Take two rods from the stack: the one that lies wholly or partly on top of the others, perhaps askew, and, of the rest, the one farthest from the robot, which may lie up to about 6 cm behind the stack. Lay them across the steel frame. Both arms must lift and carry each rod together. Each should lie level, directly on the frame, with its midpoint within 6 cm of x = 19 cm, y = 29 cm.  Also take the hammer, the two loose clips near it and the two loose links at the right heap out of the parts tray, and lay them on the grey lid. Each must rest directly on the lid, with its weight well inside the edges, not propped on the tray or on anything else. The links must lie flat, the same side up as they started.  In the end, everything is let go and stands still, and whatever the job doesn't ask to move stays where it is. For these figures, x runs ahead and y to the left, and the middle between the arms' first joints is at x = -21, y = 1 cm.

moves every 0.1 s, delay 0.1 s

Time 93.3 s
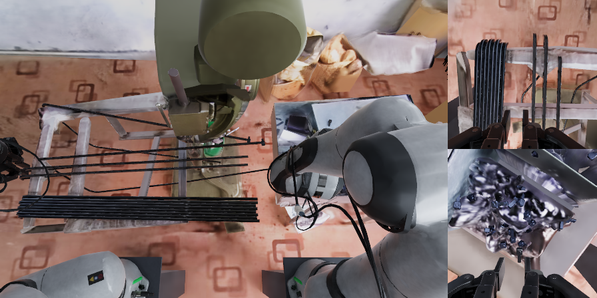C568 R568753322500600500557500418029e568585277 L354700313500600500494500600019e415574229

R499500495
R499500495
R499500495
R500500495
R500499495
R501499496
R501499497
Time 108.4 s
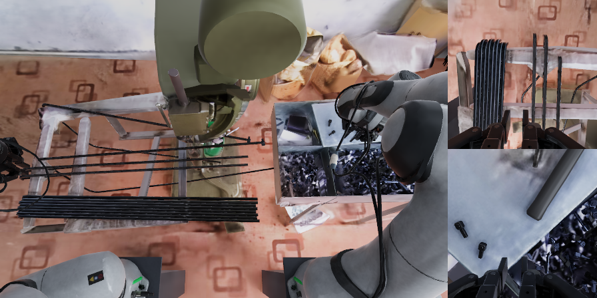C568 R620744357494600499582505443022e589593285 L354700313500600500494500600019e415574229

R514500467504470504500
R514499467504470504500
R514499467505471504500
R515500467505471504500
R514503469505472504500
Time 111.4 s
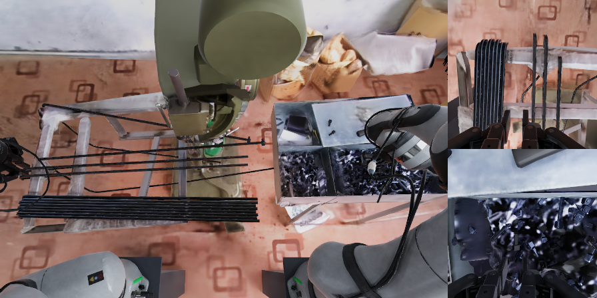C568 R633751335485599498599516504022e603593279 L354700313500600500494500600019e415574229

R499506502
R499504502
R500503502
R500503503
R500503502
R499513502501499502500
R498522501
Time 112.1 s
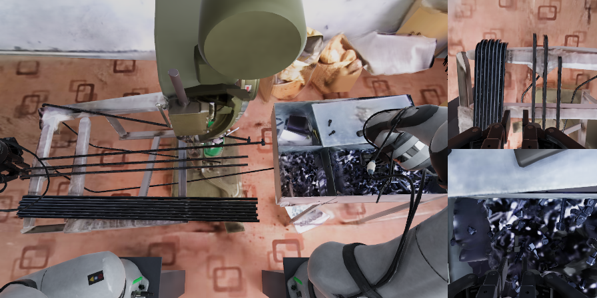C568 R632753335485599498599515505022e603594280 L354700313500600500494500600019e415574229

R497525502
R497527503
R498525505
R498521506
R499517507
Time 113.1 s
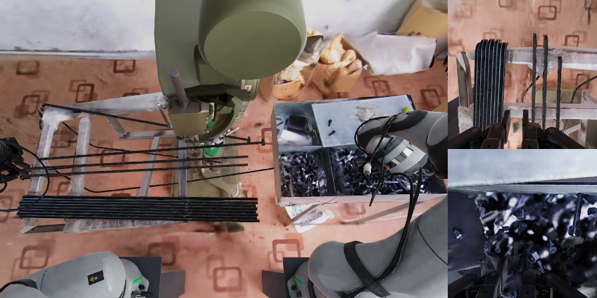C568 R630764334484599497598516507022e607600285 L354700313500600500494500600019e415574229

R500509506
R500506506
R500504506
R500503506
R501503505
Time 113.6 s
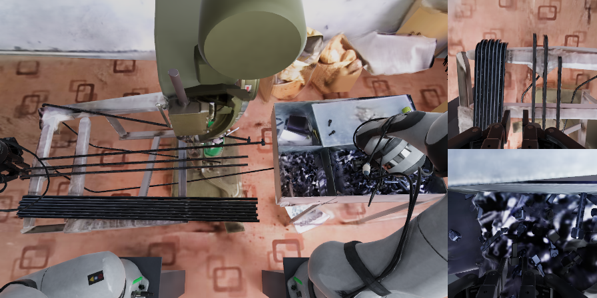C568 R630765334484599497598516507022e608601286 L354700313500600500494500600019e415574229

R501503505
R501503504
R500503503
R500503503
R500503503
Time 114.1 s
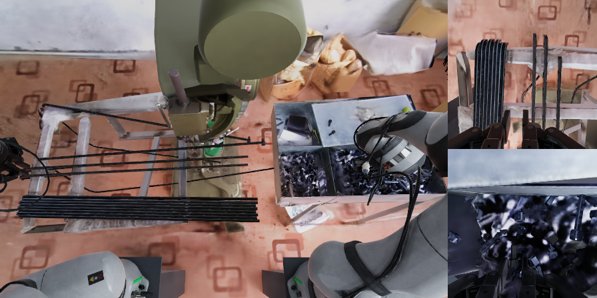C568 R630766335483599498598517506022e608602286 L354700313500600500494500600019e415574229

R500502502
R500502502
R500501502
R500501502
R500501502
R500501502
R500501502
R500501502
R501501501
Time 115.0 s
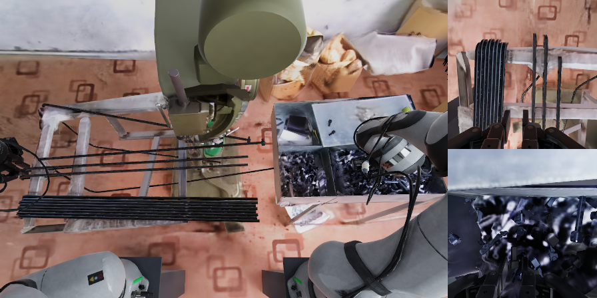C568 R630766335483599499598517506022e609602286 L354700313500600500494500600019e415574229

hold
hold
hold
R500500500500500501479
R499500500500500501479
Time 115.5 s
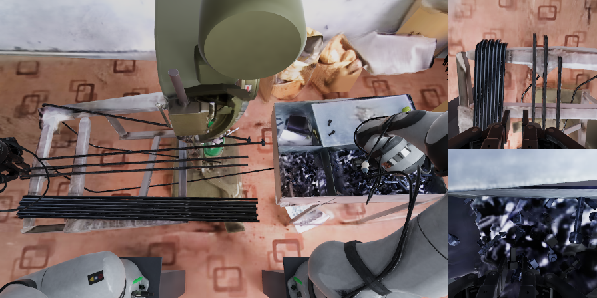C568 R630766336483599499598517506022e609602286 L354700313500600500494500600019e415574229

R499500500499500501479
R499500499499500501489
R499500499499500501489
R499500499499500501489
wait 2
R499499498
R499499498
R499499498
R499499498
R498499498
R498499498
hold
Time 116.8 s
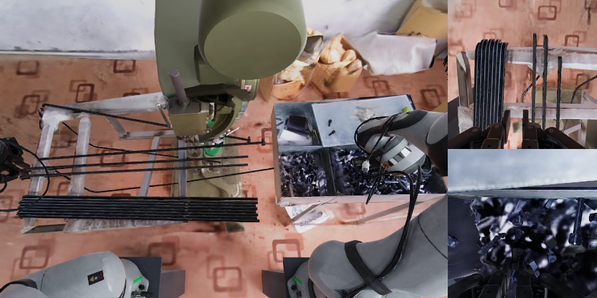C568 R630766336482598499598518506012e609602286 L354700313500600500494500600019e415574229

hold
hold
R503480499497507498490
R507462500495515496490
R509448503494522493490
R507438505493525492490
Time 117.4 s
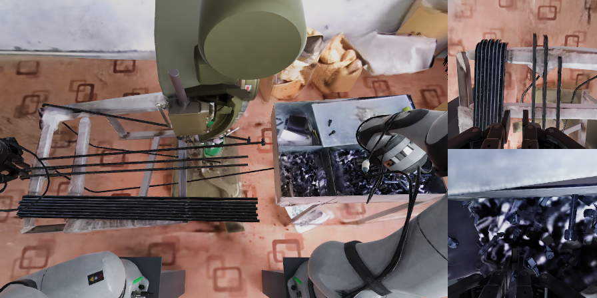C568 R632764336482598498598518498012e607601286 L354700313500600500494500600019e415574229

R499443514493525491490
R492454520493525490490
R487470527493525489490
R486482533492526489490
R487490537492526489490
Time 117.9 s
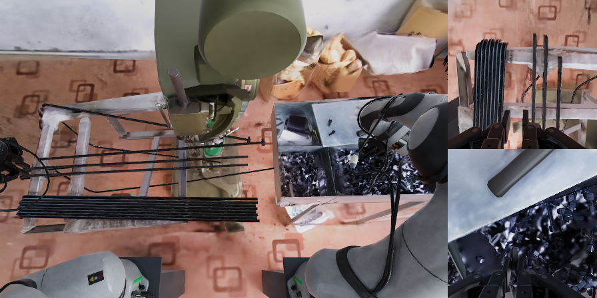C568 R630748345489599496593509465012e595593284 L354700313500600500494500600019e415574229

R491493540493526489490
R494496543493525488490
R497498544493525487490
R502501531495518489490
R503501529495517489490
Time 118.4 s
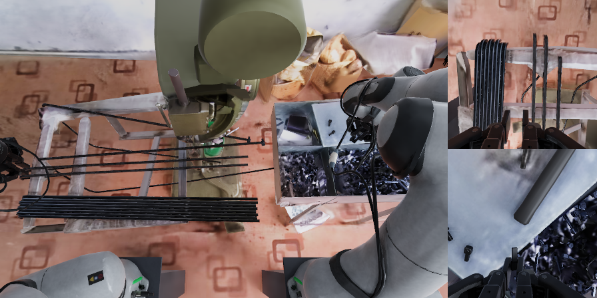C568 R622744360495600491578498437012e587596290 L354700313500600500494500600019e415574229

R504501525496516489490
R505499524496516489490
R505504521496515489490
R505508516496513489490
R507511512497512490490
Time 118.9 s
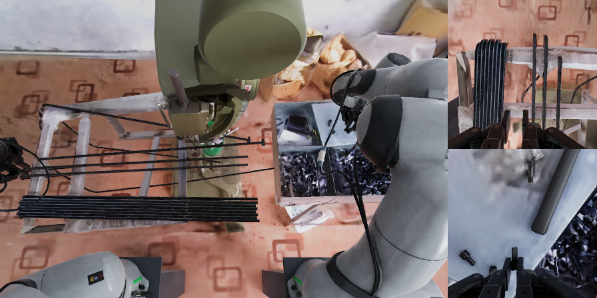C568 R619745369500599489563491423012e582601295 L354700313500600500494500600019e415574229

R509510509497509490490
R510509506497507491490
R511507504498506492490
R511507502498506492490
R510506502498505492490
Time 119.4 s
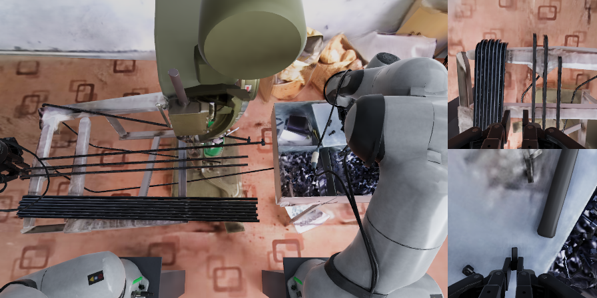C568 R619750371503599486554487417012e580605299 L354700313500600500494500600019e415574229

R509505502499504493490
R509502503499503493490
R509500503499502493490
R509498504500501494490
R509497503500501494490
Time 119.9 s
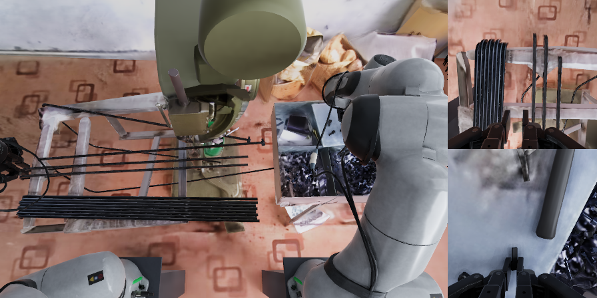C568 R619752371503599485551486415012e580607301 L354700313500600500494500600019e415574229

R509497503500501494490
R509497503500501494490
R508498503500501494490
R508498503500501494490
R508498503500501494490
R508498503500501494490
R508498503500501494490
R508498503500500494490
R506499503500500496490
R504500502
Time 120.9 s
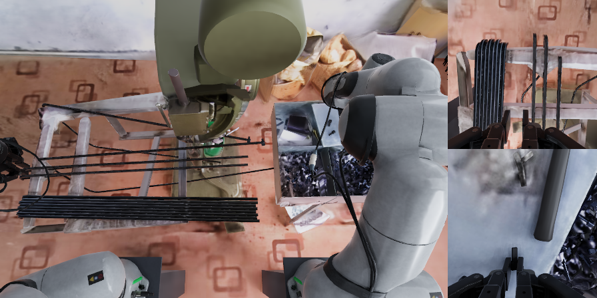C568 R620752371507599485550484415012e579607301 L354700313500600500494500600019e415574229

R504500501
R504500500
R503500500
R502500500
hold
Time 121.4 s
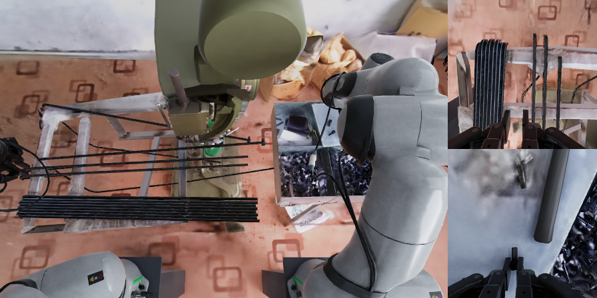C568 R621752372508599485549483415012e578607301 L354700313500600500494500600019e415574229

hold
R501500500500499499514
R501500500500500500510
R500500500500500500510
hold
hold
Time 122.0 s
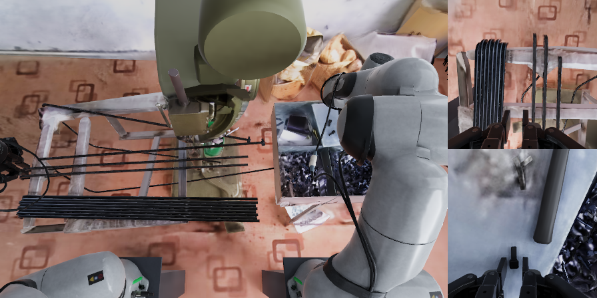C568 R621752372508598485550483415023e578607301 L354700313500600500494500600019e415574229

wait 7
R501485499500499500500
R501469497500498500500
R504466488501493502500
R504466478500489504500
R504474463500482506500
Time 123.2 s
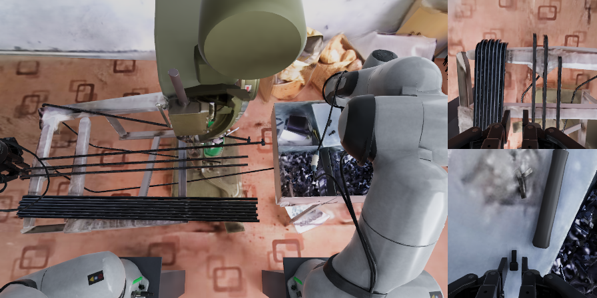C568 R623748373510599486552483416022e578605300 L354700313500600500494500600019e415574229

R506483451500478507500
R508490446501475508500
R508493445502473508500
R505494446503473508500
R503493448503473508500
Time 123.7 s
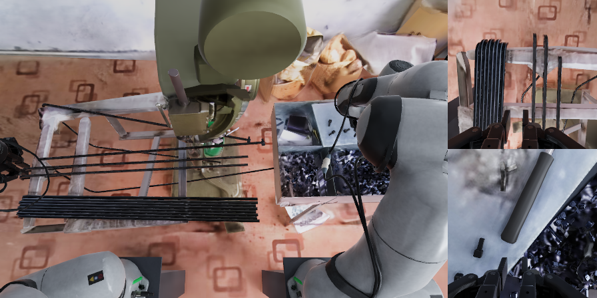C568 R630745360508599488573486433022e582598293 L354700313500600500494500600019e415574229

R502492450504472508500
R503491451504472507500
R503491451504472507500
R503491451504472506500
R503491451505472506500
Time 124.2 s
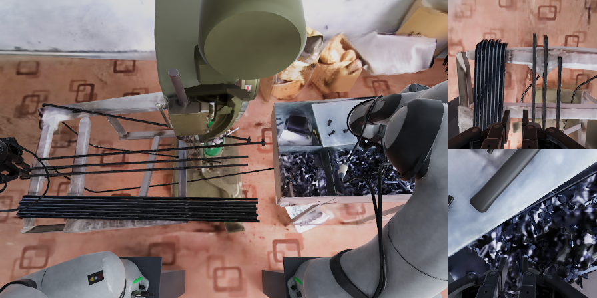C568 R635747344505600492591493460022e589593286 L354700313500600500494500600019e415574229

R503492452505473505500
R499491464504480504500
R498493468504483503500
R496495473504484503500
R496498474504484503500
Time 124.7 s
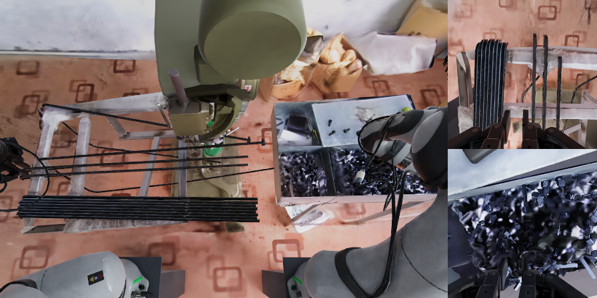C568 R640748331502600496599497485022e595590279 L354700313500600500494500600019e415574229

R495497478503487503500
R495499483503491502500
R493500488503494502500
R492502492502496502500
R492504492502496502500
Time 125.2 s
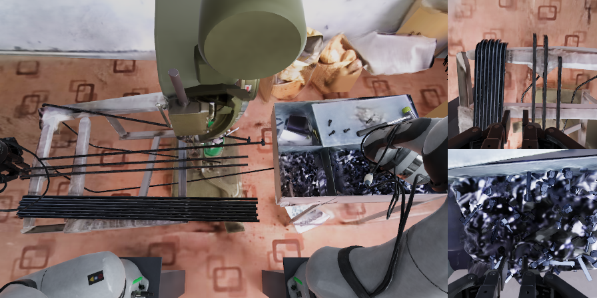C568 R641750326501600498600499496022e598590277 L354700313500600500494500600019e415574229

R493506493502497502500
R494508493502497502500
R495510493502497502500
R495508494502497502500
R495505495
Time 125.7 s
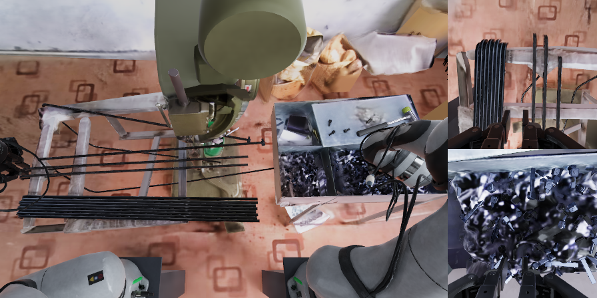C568 R641753325501600498600499499022e599591278 L354700313500600500494500600019e415574229

R495502496
R495500497
R495499497
R495499497
R496499496
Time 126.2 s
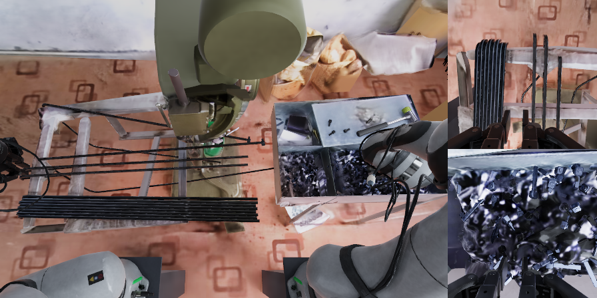C568 R640753325500600499600500501022e601591278 L354700313500600500494500600019e415574229

R496499497
R496499497
R496498498
R496498498
R496498498
R496498498
R496498497
R497498497
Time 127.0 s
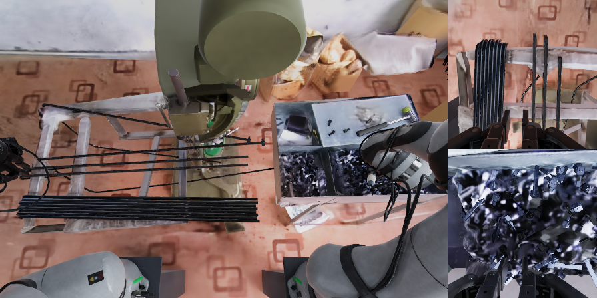C568 R640754324499600499600501501022e601591278 L354700313500600500494500600019e415574229

R498498498
R499497499
R499497499
R499497499
R499497499
R499497499
R499497499
R499497499
R499497499
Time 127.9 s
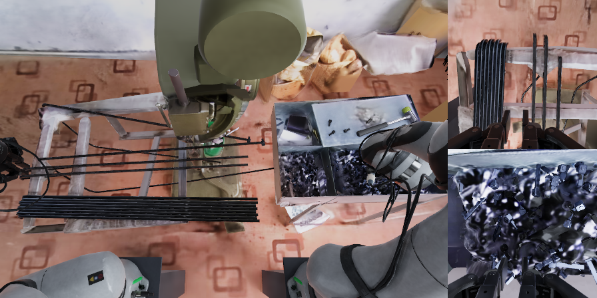C568 R640754324499600500600501501022e601591278 L354700313500600500494500600019e415574229

R499497499
R499497500
R499497500
R499508500500500500519
R499517500500500500519
R500522500500500500518
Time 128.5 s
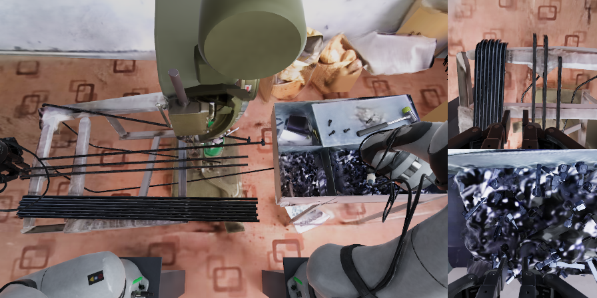C568 R639754324499600500600501501028e601591278 L354700313500600500494500600019e415574229

R501527500499500500506
R502530500
R503529502
R503527504
R505524506
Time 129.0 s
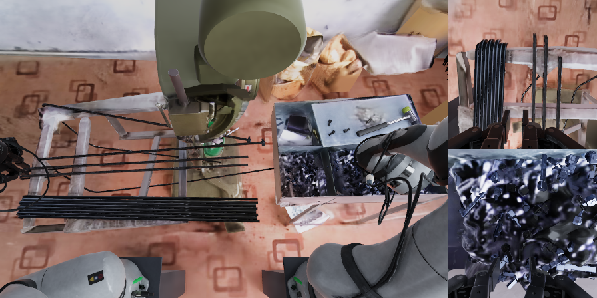C568 R638759322499600500600501501041e603594280 L354700313500600500494500600019e415574229

R505522507
R506521507
R506521507
R506520507
R505517506
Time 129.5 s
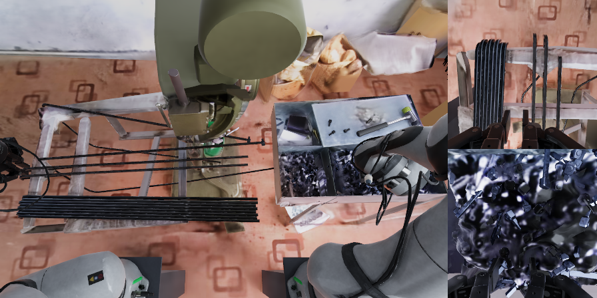C568 R638763322499600500600501501041e605597283 L354700313500600500494500600019e415574229

R505515506
R505513506
R505512506
R505512506
R505512506
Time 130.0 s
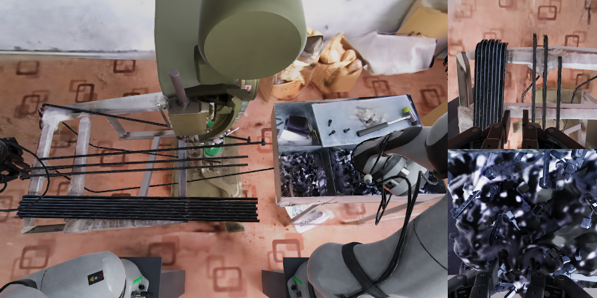C568 R638764322499600500600501501041e606598284 L354700313500600500494500600019e415574229

R504511505
R503509504
R501505502
hold
hold
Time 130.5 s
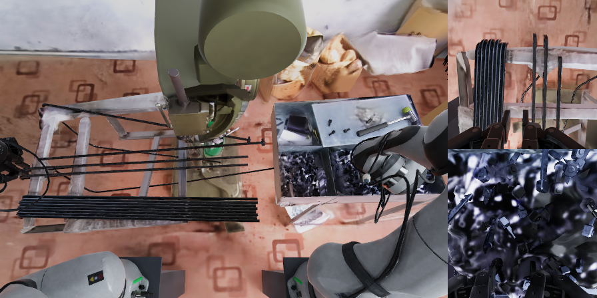C568 R639767324499600499600501501041e607601286 L354700313500600500494500600019e415574229

hold
R500499500501500499460
R500499500501500499460
R500499500500500500460
R501500497500501500476
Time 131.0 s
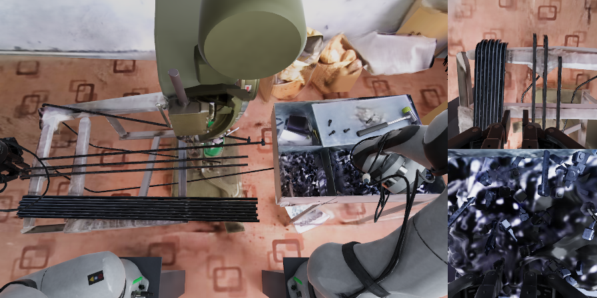C568 R639767325499600500600501501011e607601286 L354700313500600500494500600019e415574229

R501501496499501500490
R501501496499500500490
R500501497499500500490
R500501497
R500500497
R500500497
R500500497
R500500497
R500500497
R500500497
R500500497
R500500497
R500500497
R500500497
R500500497
R499500498
R499500498
R499500498
R499500499
R498500499
R498500499
R498481499500508500490
R498461499500515500490
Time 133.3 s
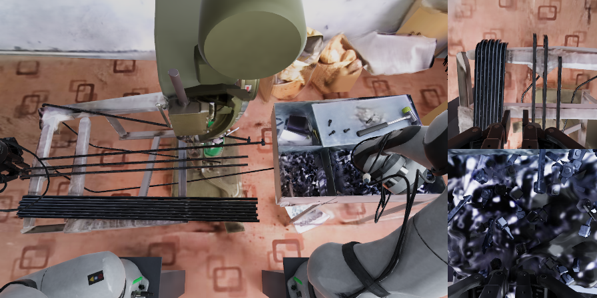C568 R640767324499600500600501500011e606600285 L354700313500600500494500600019e415574229

R497448503500521500490
R493437508501523500490
R486442519501522500490
R481452526502521500490
R478468534501520500490
